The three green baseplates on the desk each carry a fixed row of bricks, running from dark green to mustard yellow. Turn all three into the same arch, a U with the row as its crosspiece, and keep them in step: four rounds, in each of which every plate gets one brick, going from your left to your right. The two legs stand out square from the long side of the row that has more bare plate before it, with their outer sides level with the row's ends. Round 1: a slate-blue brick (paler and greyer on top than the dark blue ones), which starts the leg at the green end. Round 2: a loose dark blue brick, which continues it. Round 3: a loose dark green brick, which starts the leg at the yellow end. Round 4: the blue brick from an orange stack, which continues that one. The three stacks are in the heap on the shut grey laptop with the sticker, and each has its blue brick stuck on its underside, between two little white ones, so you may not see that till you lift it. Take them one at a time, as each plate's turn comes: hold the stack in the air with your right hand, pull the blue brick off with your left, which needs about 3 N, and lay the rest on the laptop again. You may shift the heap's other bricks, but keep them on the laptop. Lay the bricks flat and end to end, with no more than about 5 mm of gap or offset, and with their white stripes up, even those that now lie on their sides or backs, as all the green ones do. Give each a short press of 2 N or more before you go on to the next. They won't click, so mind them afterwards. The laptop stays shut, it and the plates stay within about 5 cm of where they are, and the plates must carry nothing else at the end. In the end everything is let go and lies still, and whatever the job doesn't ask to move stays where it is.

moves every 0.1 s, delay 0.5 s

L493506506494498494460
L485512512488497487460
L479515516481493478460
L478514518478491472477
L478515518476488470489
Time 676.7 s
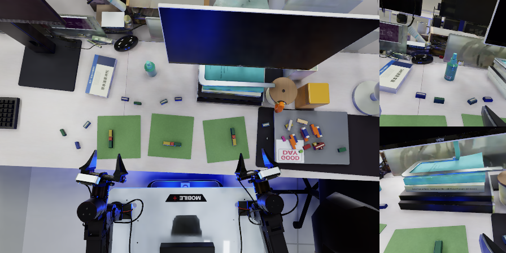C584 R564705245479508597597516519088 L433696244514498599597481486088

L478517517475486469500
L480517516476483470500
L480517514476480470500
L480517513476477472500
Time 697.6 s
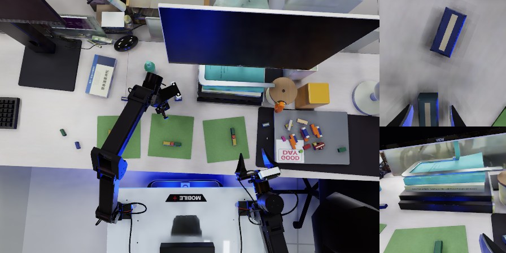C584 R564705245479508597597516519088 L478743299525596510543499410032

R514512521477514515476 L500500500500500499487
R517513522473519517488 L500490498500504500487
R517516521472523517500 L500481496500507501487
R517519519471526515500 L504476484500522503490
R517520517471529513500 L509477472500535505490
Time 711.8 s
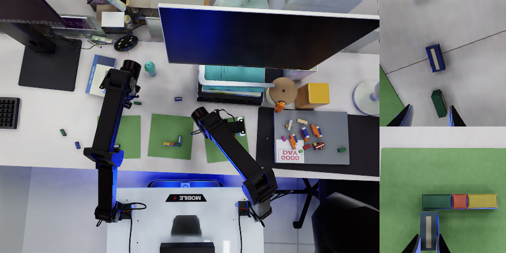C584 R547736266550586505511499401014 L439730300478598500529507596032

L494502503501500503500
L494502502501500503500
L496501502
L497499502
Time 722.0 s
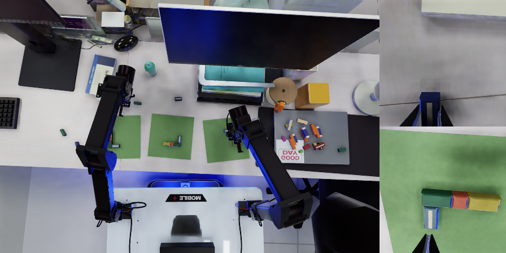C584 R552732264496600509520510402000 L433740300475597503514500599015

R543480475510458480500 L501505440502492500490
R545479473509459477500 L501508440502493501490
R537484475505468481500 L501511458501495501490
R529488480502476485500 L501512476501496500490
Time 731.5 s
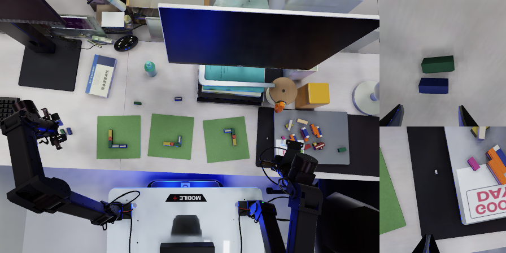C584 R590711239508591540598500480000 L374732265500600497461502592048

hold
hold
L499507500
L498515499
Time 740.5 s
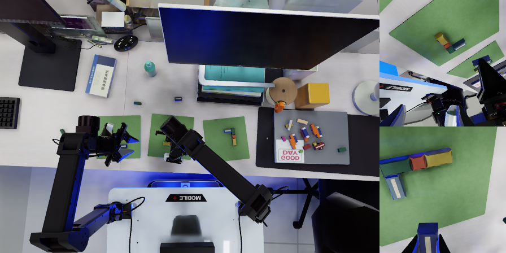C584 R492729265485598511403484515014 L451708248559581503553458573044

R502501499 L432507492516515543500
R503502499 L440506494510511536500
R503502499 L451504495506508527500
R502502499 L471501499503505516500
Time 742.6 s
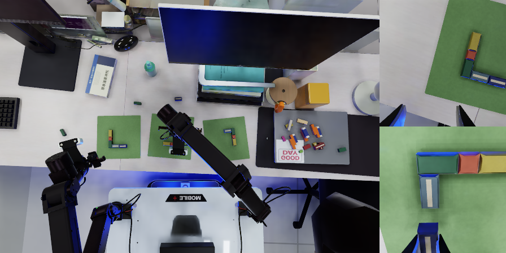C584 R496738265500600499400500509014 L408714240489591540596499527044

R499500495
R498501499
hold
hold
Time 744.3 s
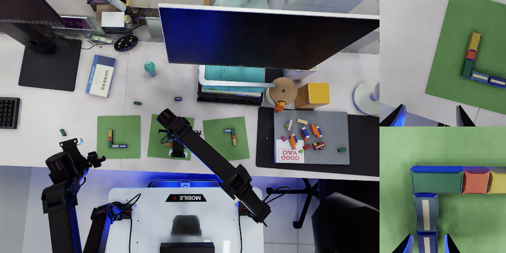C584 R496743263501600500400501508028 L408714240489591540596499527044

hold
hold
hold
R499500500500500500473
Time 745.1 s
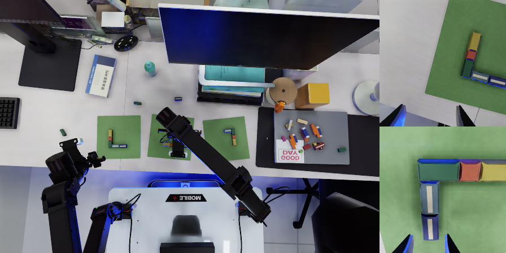C584 R496738263501600500400501508028 L408714240489591540596499527044

R503519497498500498500
R503515498498500498500
R501510499
R501510499
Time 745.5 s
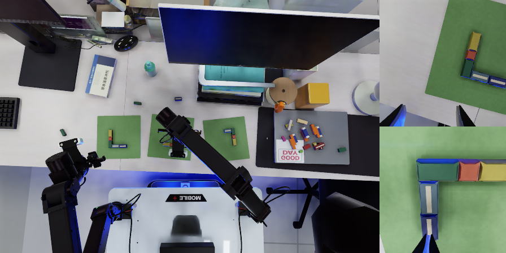C584 R496739263501600500400501508000 L408714240489591540596499527044

R502510499
R500504501500500500500
R498498502501500501500
R498492502
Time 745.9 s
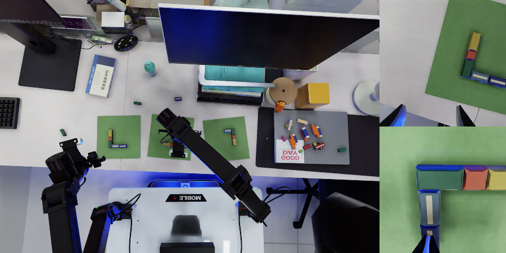C584 R496741263501600500400501508000 L408714240489591540596499527044

R499486502
R499488501
R501494500
R501498499
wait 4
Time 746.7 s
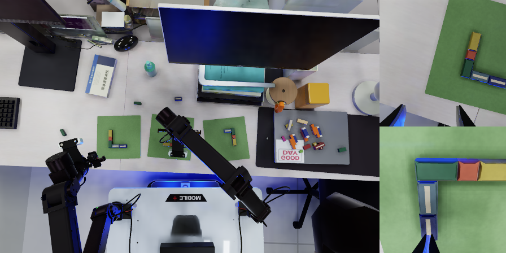C584 R496738264501600500400501508000 L408714240489591540596499527044

R507489498501505500532 L514503511499506499488
R514479496501509501532 L527505522499513499488
R531475493503524503523 L543508536500523497493
R544478491504536504505 L553508545502531496500
R546484492504543505500 L559510550503538494500
R542488494505544505500 L561509550504542493500
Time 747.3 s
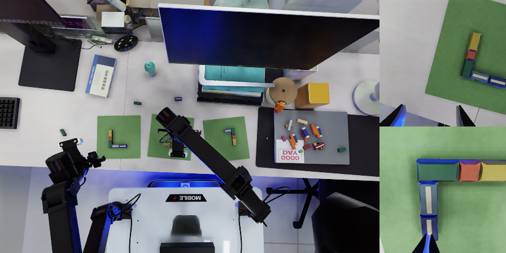C584 R496737263501600500400501509009 L410715241490591539597500524040

R538490493505544506500 L560509549505545493500
R537491494505544506500 L561508547507547492500
R536491495505545506500 L561509546509547491500
R535492495505545506500 L562508545510547490500
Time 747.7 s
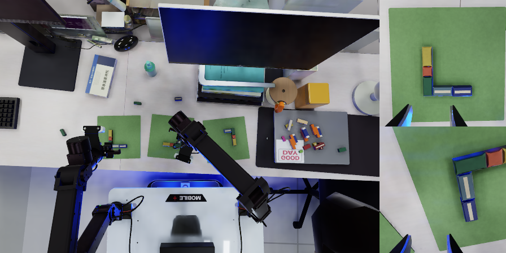C584 R509729259499600502408498539031 L425719254505592539600497494033

R534492494505545507500 L563508545511545489500
R534492494505544507500 L563509544511543488500
R534492495505544508500 L562511540510539488500
R534493495505544508500 L562513538509536488500
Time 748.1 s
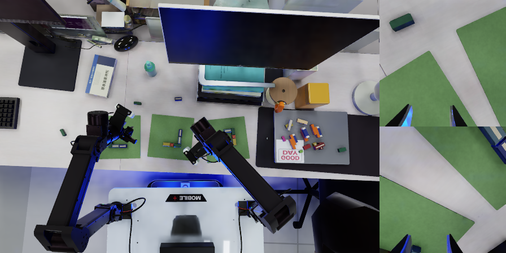C584 R525725255497600509442491581031 L447724272534589532581490442033

R534493495505544508500 L550514525506527490500
R534492495505544509500 L538515513503519491500
R535492494506544509500 L519506504501510494500
R536492494506544509500 L508498499500504496500
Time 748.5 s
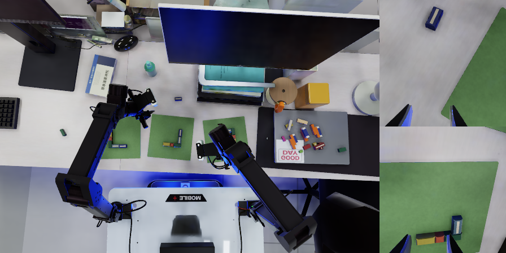C584 R538722251496599516493483598031 L470729292558579517538492408033

R537492494507543509500 L503494497499501497500
R539492493507543509500 L503494498
R541492492507543510500 L503493498
R543491492507543510500 L503494498
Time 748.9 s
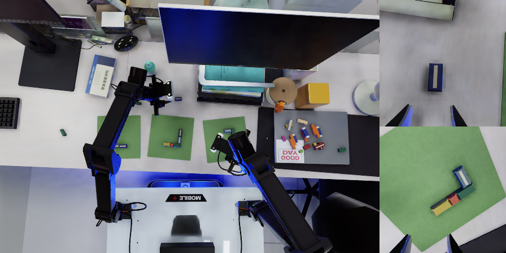C584 R553719247498597525553480582031 L487737303569572503506498400033

R546490490508542511500 L502495498
R548490489508541511500 L501496499
R540492490506532509500 L500497500
R531495493505522507500 L500497500
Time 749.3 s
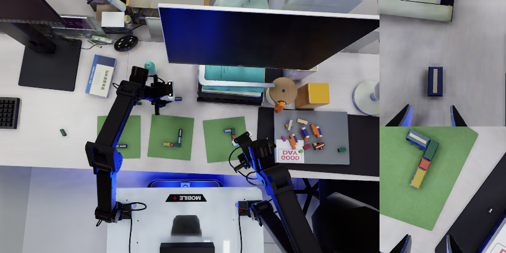C584 R568715244503594533590483540031 L487737302570572502506497400033

R515498498503510504500
R505499501502504502500
R500500503
R501500503
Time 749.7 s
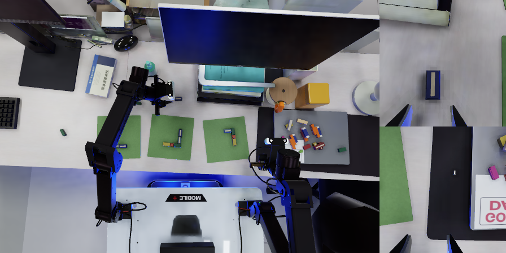C584 R586711239510592538599493489031 L487736302571570501505497400033

R501500503
R501500503
R501500503
R501500502
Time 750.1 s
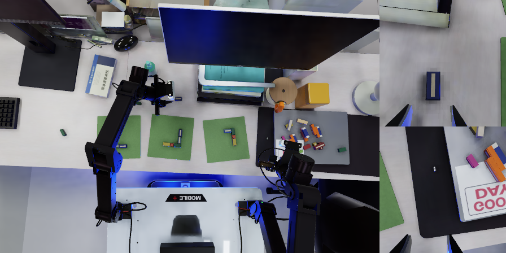C584 R590711238510591539598497480031 L488736302571570502505497400033

R500500501
hold
hold
L505506500501500501500
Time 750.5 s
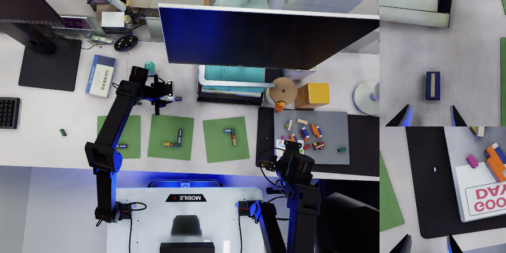C584 R590711239510591539598498480031 L487736302571570502505497400033

L510511500501499501500
L514516501
L515517502
L511517503
L508519501
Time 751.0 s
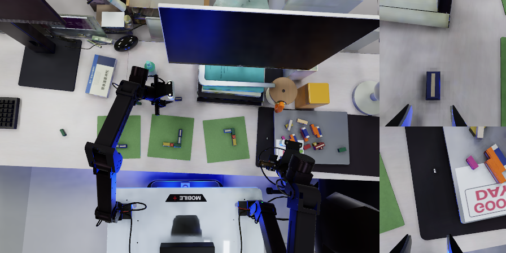C584 R590711239510591540598498479031 L488736302571570502505497400033

L505515501
L504512501
L501510501
L500509501
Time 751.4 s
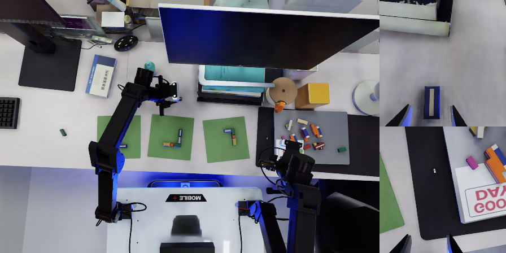C584 R590711239510591540598498479031 L493739302572570503505499400033

L500508501
L500508501
L500508501
L500507501
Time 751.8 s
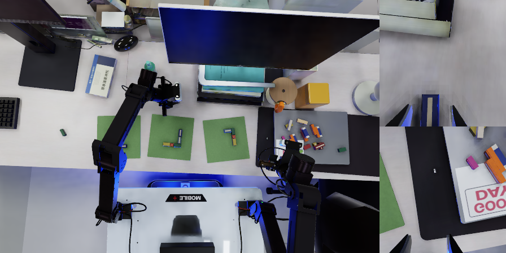C584 R590711239510591540598498479031 L495741302572570503506498400033

L500505500
L500502500
hold
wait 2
R512501500498498499517 L500501500500500500467
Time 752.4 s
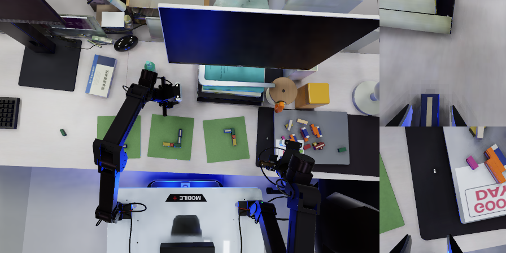C584 R590711239510591540598498479031 L494743302571571503506498400033

R524503500497497499517 L500500500500500500468
R542505500496493499510 L500500500500500500482
R553506501496489500500 L500500499500500500487
R562507501496485501500 L499490497500500500487
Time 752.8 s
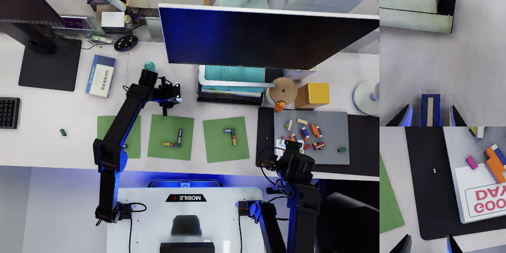C584 R590711239511591540598498479031 L494743302571571503506498400033

R564507502497482501500 L497479495500500500487
R565507502499481502500 L517473478499500501490
R564508501500481503500 L539471463500500502490
R563508500503482503500 L559479455
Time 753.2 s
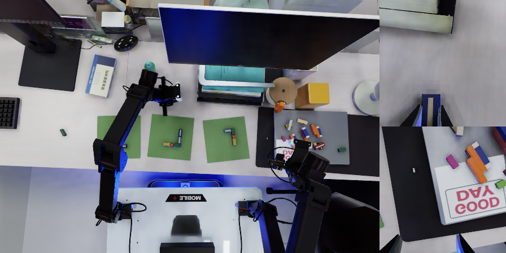C584 R602713238510593535598497480047 L495743302571571503506499400014

R563508500505483503500 L563488456502499501490
R563508501508484503500 L558494461502496500490
R562508502509486502500 L557495463502495499490
R561510502511488501500 L559495463502495497490
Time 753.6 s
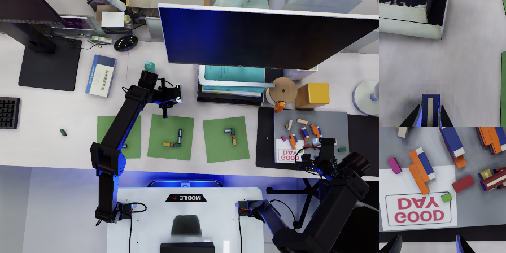C584 R632717239501595531600499498048 L499736295569573502506497400014

R561512503511489500500 L559498462502495496490
R545515505509492500500 L542502475501495496490
R527516507507494500500 L526504488501496497490
R509507507505496501500 L509503501501496498490
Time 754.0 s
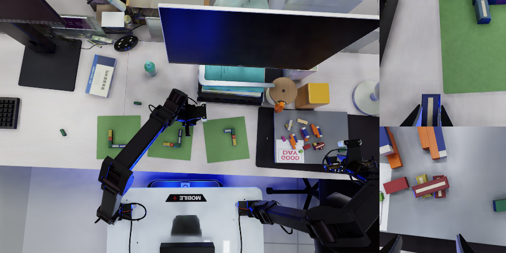C584 R655721239494593536599502512048 L520735278567574502506497400014

R502500506504498501500 L501502504
R498496503503499501500 L501499502
R498496502503499501500 L502498503
R497496502 L501498502
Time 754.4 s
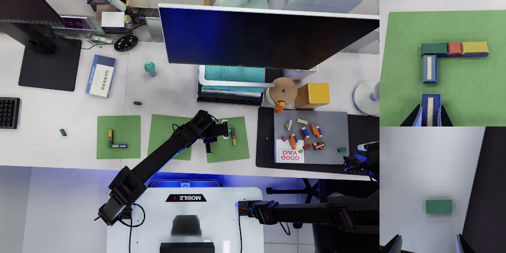C584 R678729239491589544597499522048 L541736264570572505509498400014

R497496502 L501498502
R498497501 L501498502
R499498500 L501498501
hold
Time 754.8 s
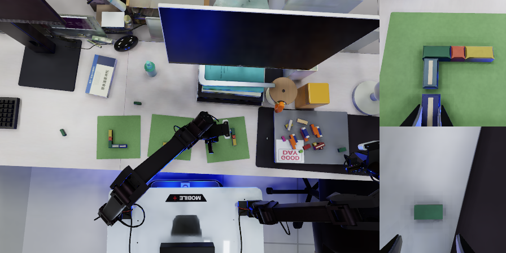C584 R679730240490589546597498523048 L541738264569572506511498401014

hold
hold
hold
hold
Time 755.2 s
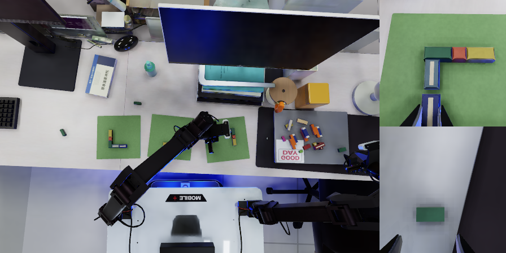C584 R678729241489588547597499524048 L541738265570572507511499401014

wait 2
L501507501
L502514502
L501513501
L500508500
L502503500
L504503501
L503506500
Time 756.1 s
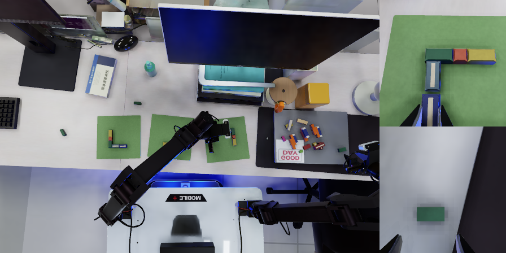C584 R678729241489587547597499524048 L542739265570571508512499401014

L500508499
L499507499
L499505499
L499504499
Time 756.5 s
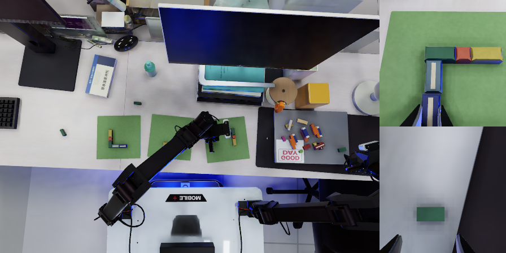C584 R678729241489587547597499524048 L542740266570571508512499401014

L499504499
L499503499
L499502499
hold
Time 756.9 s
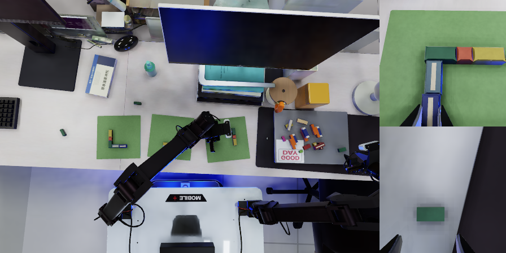C584 R678729241489587547597499524048 L543741266570571508511499401014

hold
L500500499500500500515
L499501500500500500515
L499501500500500500512
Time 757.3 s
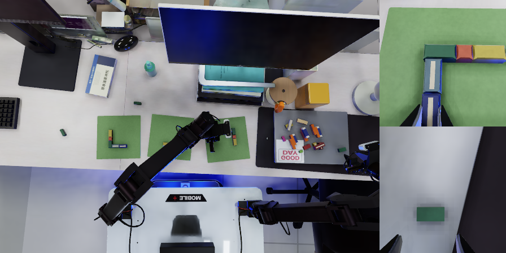C584 R678729241489587547597499524048 L543742266570571507511499401014

hold
hold
hold
hold
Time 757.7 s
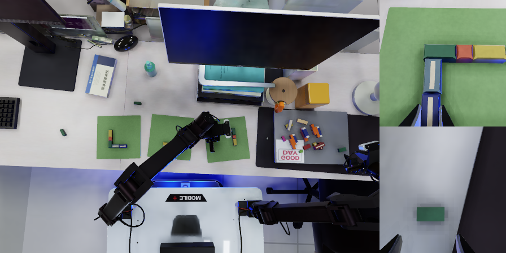C584 R678729241489587547597499524048 L543742265570571507511499401026

L500492500
L500484500
L500481500502496513500
L501479501505492526500
L500491497506490534500
L494510492504489538500
L488517494502492527500
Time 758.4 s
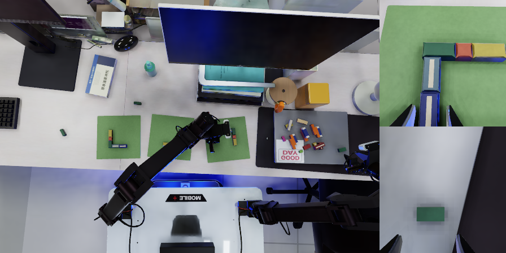C584 R678729241489587547597499524048 L542742265570571507511499401028

L486510496500496514500
L492501501500498504500
L497498504
L498500501
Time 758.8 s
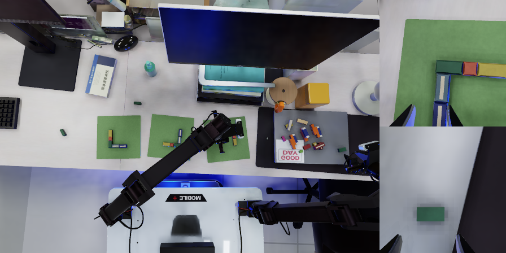C584 R678729241489587547597499524048 L546735266541589520519513403028

hold
hold
hold
hold
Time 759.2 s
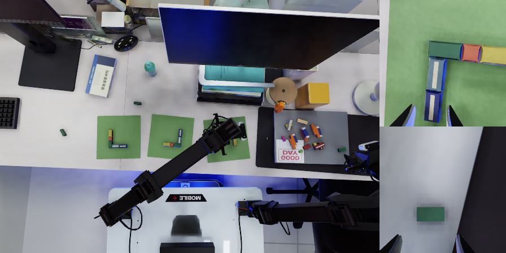C584 R678729241489587547597499524048 L543737266530593522520516403028

hold
L501501500500500500473
L502501500500500499473
L502507500500500499486
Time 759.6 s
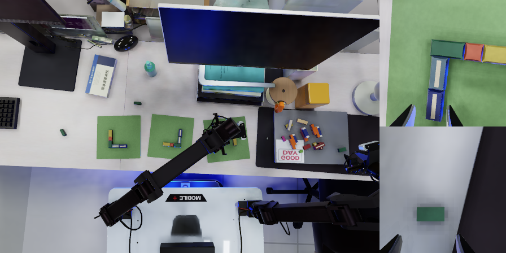C584 R678729241489587547597499524048 L543737265530593522521516403028

L501512500
L499516499500500501500
L497517498499500502500
L497514498498501503500
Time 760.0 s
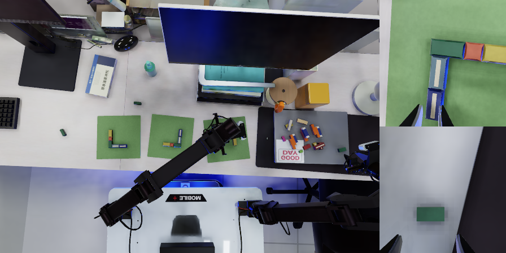C584 R678729241489587547597499524048 L543737265530593522521516403000

L497512498498501502500
L497513498498500503500
L497512498
L498506499500500501500
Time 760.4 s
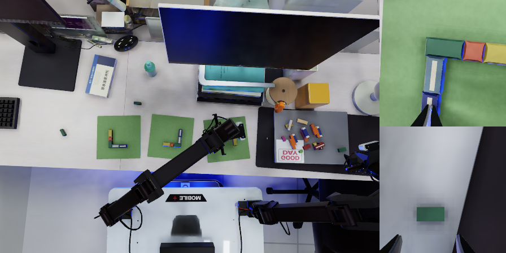C584 R678729241489587547597499524048 L543740265530593522521516403000

L501500501501500499500
L501493501
L500487500
L500489500
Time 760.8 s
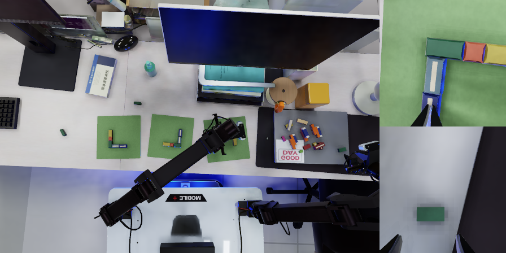C584 R678729241489587547597499524048 L543740265530593522521516403000

L501491500
L502494500
L502494501
L502494501
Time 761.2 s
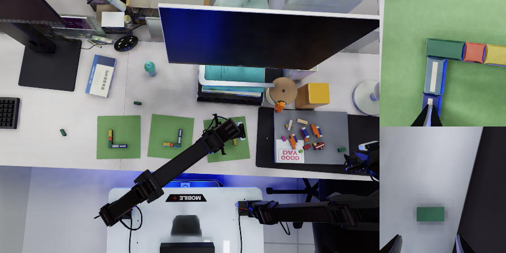C584 R678729241489587547597499524048 L543740265530593522521516403000

L502494501
L502496500
L502496500
L501497501
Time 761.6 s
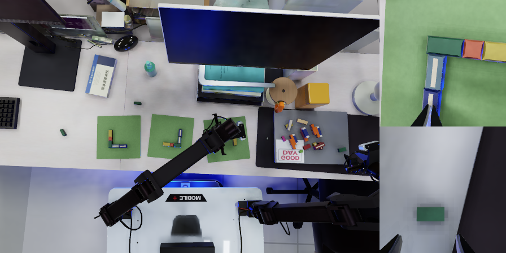C584 R678729241489587547597499524048 L542739265529593521521516403000

L501497501
hold
hold
hold
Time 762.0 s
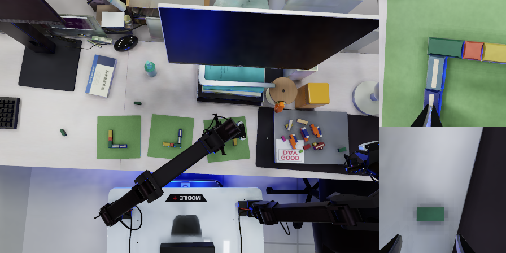C584 R678729241489587547597499524048 L543739265530593521521516403000

hold
R499507503
R498514506500500502500
R497519509
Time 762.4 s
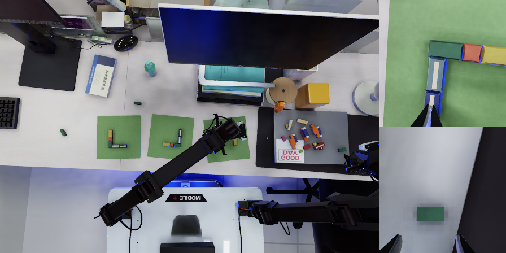C584 R678729241489587547597499524048 L543738265530593522521516403000

R497521510
R498519508
R499515507
R499511505
R499508504
R499506502
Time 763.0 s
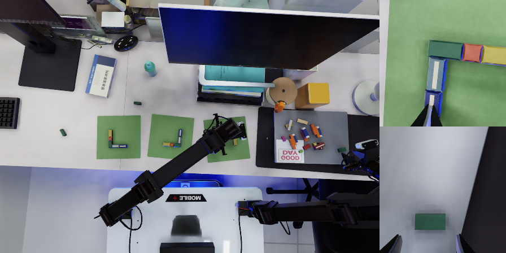C584 R677734243488587547597499525048 L543738265530593522521516403000

R499505501
R499505500
R499504500
R499504500
